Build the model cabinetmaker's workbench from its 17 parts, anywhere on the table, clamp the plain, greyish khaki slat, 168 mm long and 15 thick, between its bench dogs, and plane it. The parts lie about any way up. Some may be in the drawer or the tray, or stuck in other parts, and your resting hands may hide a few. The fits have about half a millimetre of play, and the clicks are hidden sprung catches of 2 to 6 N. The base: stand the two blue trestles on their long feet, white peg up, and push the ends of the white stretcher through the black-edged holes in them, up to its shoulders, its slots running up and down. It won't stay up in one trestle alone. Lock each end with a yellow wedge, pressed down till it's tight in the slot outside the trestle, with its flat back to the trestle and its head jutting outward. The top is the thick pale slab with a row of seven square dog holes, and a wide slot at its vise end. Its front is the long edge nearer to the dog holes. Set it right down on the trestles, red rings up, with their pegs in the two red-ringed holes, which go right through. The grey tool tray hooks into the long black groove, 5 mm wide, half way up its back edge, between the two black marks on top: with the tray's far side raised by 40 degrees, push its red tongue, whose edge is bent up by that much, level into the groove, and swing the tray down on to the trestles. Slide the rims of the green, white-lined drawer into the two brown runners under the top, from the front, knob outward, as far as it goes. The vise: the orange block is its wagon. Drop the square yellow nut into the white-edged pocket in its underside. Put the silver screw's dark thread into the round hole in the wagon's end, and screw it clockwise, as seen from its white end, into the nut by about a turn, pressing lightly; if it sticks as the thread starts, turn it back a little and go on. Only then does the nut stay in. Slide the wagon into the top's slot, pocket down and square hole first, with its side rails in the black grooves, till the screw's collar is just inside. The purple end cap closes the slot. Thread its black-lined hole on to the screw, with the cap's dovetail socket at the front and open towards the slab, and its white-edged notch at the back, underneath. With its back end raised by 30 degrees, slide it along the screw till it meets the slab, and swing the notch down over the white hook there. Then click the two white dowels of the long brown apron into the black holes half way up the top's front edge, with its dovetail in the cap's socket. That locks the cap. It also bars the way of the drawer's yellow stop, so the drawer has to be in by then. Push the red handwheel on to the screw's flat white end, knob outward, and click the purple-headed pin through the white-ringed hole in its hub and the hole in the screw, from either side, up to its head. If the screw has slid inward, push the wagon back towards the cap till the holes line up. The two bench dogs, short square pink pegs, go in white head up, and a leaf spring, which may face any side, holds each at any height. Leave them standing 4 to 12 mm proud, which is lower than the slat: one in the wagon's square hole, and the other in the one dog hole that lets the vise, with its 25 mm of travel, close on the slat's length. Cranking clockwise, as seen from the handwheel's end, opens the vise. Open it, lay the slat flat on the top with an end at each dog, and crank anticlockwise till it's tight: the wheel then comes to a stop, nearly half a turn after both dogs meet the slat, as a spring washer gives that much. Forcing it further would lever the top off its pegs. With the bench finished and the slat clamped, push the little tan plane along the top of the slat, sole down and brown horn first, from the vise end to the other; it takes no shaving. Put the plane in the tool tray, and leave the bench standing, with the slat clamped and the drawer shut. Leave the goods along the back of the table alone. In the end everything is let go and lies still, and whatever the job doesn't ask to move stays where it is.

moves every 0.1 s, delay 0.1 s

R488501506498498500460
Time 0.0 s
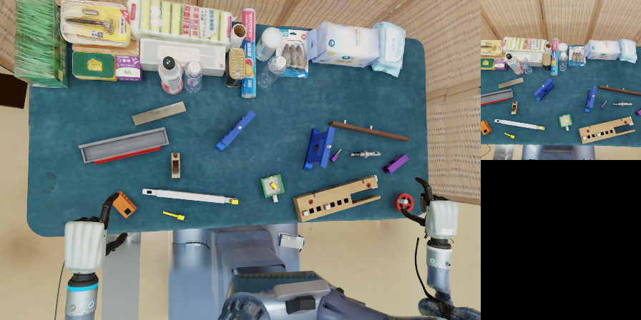C580 R665687232462578549497446584105e679619161 L461682225551574543494453588105e440612159

R477502512497495499460
R460504520495492500466
R451505525492490499482
R445504527492489500495
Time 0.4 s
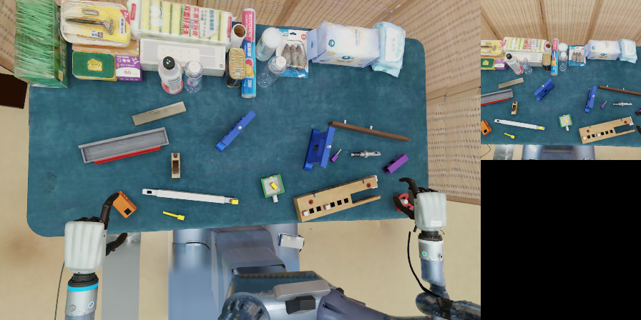C580 R653688238460582541490451587049e679618166 L461682225551574543494453588105e440612159

R446504527492490500500
R444505527492490500500
R444505528492489500500
R444506527492489500500
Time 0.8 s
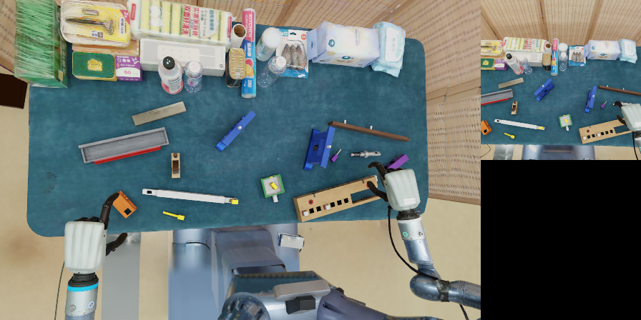C580 R627691251456587524474462589044e676616182 L461682225551574543494453588105e440612159

R444506527491489500500
R443506526491489500500
R443505527492489499500
R443506527492489499500
